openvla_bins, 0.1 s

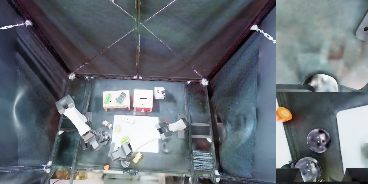R -72 472 1209, -20 50 84, 21 -82 53, 26. L -252 347 1297, 13 33 93, -36 -86 36, 73. Camera 1345, 0 -39 -92

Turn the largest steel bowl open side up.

128 128 128 128 128 128 91 128 128 128 128 128 128 254
